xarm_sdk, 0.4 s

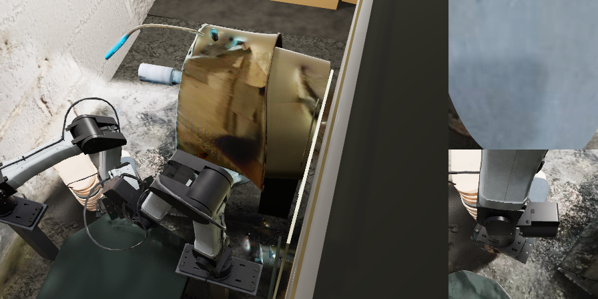R 135 -2 394, 53 54 -65, 72 -70 0, 98. L 199 136 39, -1 8 -100, 37 -93 -8, 98. Camera -325 -416 1410, 55 16 -82, 28 -96 0
right.set_servo_cartesian([135.3, -1.5, 393.6, 179.9, -49.2, 46.0])
right.set_gripper_position(850)
left.set_servo_cartesian([199.2, 135.5, 38.8, -175.3, -1.1, 21.7])
left.set_gripper_position(850)

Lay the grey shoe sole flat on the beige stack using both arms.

right.set_servo_cartesian([135.3, -1.4, 393.7, 179.9, -49.2, 45.9])
left.set_servo_cartesian([217.5, 115.5, 31.6, -177.9, -1.9, 24.5])
